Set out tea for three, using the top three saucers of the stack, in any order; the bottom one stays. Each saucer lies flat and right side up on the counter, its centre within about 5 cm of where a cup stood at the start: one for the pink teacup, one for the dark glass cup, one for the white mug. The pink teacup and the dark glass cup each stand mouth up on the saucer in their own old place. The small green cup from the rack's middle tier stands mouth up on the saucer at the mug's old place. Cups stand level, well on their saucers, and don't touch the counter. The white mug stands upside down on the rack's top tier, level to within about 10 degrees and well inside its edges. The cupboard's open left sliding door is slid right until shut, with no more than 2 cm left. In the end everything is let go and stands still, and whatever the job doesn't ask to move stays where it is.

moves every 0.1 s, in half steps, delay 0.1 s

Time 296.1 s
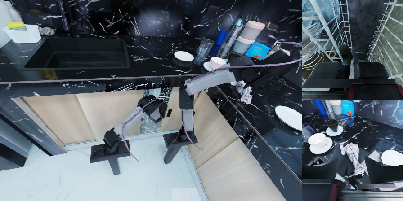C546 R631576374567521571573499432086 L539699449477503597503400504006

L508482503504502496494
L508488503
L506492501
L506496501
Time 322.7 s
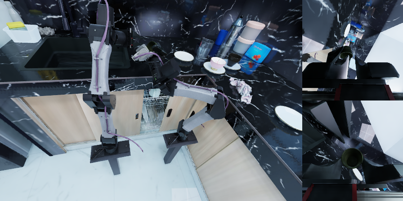C546 R508568415468455583566426485061 L492563412562530572497409541020

hold
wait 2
R509502507496502504490
R520506516493504507490
R541512534481510514490 L499510494502500502479
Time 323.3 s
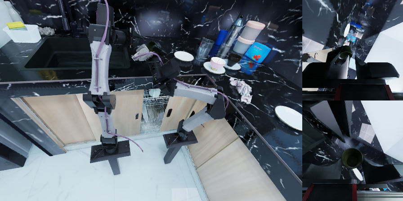C546 R508568415468455583566427486061 L492562412562530572497409541020

R561516549474514519490 L501518486507502505479
R554506539478512522490 L501520484505502506493
R562492538481514532490 L501536470511504515500
R568484542479516536490 L503552464518504520500
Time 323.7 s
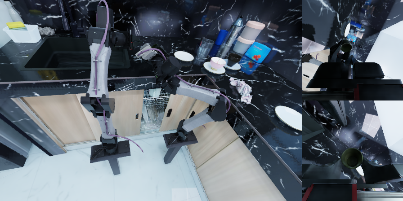C546 R515575422475466591566426491061 L492563410562528573499407537000

R566482538483516534490 L503554466514504521500
R566480536484516540490 L502560460519504526500
R568484540482518542490 L502570460523504530500
R559482535487516537490 L503568470519504528500
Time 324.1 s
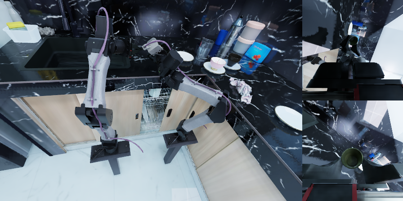C546 R524577429487477596573432493061 L491570403561526575509404526000

R560482537488516543490 L507570465521506530500
R558492543486518540490 L507576465523506534500
R546490540489516537490 L505572471517504529500
R544492542492518539490 L503572472521504532500
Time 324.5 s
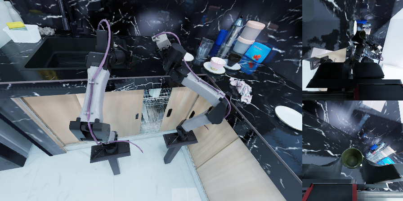C546 R535578435501486599581442491061 L492579395560525576523404514000

R549498548488520539490 L503580472523504534500
R542494540491518535490 L502574480517502531500
R542492540494520539490 L502576480517502533500
R548494544494522541490 L502584480521502536500
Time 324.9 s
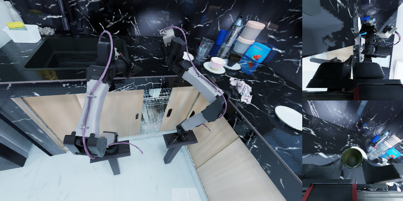C546 R543581441514496599587453486061 L493588389559524577537407501000

R542492540497518534490 L501578486515502531500
R540496542497520536490 L499578486517500535500
R544498546496522539490 L501582486522500538500
R534494541499518532490 L499578492515500533500
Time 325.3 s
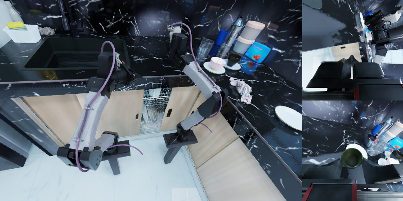C546 R551583447527505596591465477061 L494597383558522578550414487000

R534496543501518536490 L496584496515498537500
R540498546499522536490 L496590496520498540500
R534494541501518532490 L498580496513498533500
R532498543503518534490 L492582501515498537500
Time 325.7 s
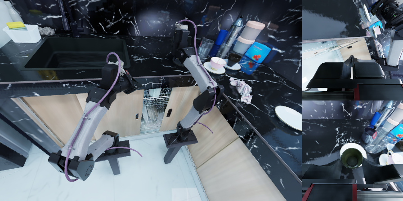C546 R559584453538514591591477466061 L494608379557523579562425477000

R534502545501520534490 L494588503518498541500
R530496539503516528490 L496580502513498535500
R517496535506512524490 L492584505514496539500
R513496527504508520490 L491590507518496543500
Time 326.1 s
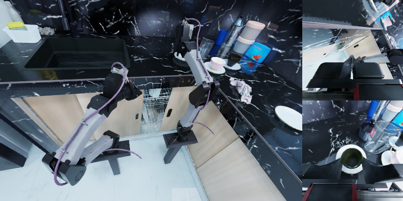C546 R565586457545521587589487456061 L495617378555525579571436470000

R510494519503506514490 L493582507513496537500
R506494518505504510490 L489586511514496539500
R499496512503502506490 L491590513516496541500
R499496512 L491582507511498537500
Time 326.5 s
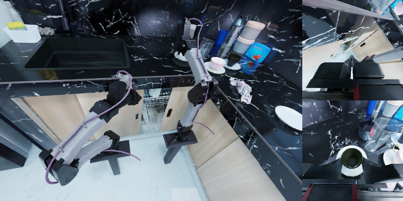C546 R566586459547523585588494453061 L495628378552526581581454463000

R499496512 L489586509512498541500
R499496510 L489588513514498543500
R501498508 L491582511511498537500
R500498504 L489588511512498541500
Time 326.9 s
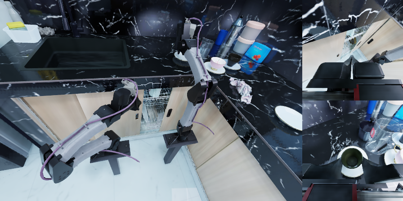C546 R566586460547523585588496452061 L496640379549529582586471459000

L489590515514500543500
L489584511510500539500
L487592511508500543500
L491598515508502545500
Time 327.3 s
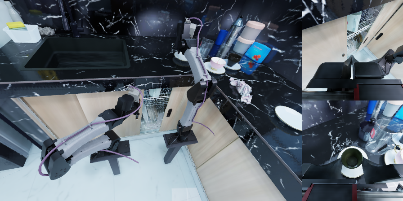C546 R566585461547524585588496452061 L495649380546530584589487456000

L491596511506502544500
L487602511504502548500
L487600513508504547500
L487592509504502544500
